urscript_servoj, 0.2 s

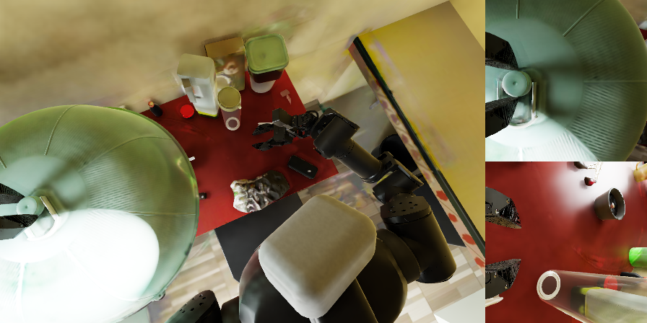R joints -12 -35 22 -121 -9 57 49, 431 -80 64, 28 67 -68, 89 -45 -7, 44. L joints -10 144 6 -91 52 25 -99, 354 420 547, 1 -3 -100, -95 -31 0, 37. Camera 207 68 958, 18 -8 -98, -40 -92 0
servoj([-0.2150, -0.6043, 0.3758, -2.1156, -0.1536, 0.9979, 0.8549]) # right
rq_move(134) # right
servoj([-0.1747, 2.5175, 0.1089, -1.5859, 0.9101, 0.4370, -1.7193]) # left
rq_move(153) # left

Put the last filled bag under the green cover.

servoj([-0.1052, -0.6848, 0.1831, -2.1497, -0.0876, 1.0151, 0.9575]) # right
rq_move(255) # left
